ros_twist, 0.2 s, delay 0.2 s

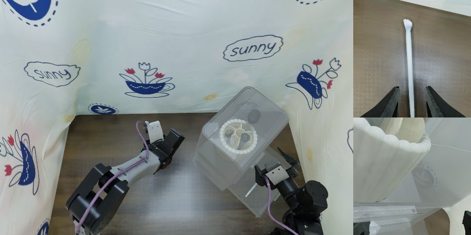R 269 -293 190, 93 25 -27, 37 -74 56, 89. L 396 103 54, 63 21 -74, 30 -95 -1, 25. Camera 60 40 938, 45 -3 -89, -3 -100 2

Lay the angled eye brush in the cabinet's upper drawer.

right_twist: {linear: {x: -0.001, y: -0.002, z: 0.000}, angular: {x: 0.00, y: 0.00, z: 0.00}}
right_gripper: {position: 0.090}
left_twist: {linear: {x: 0.008, y: 0.003, z: -0.005}, angular: {x: 0.02, y: -0.01, z: 0.02}}
left_gripper: {position: 0.026}
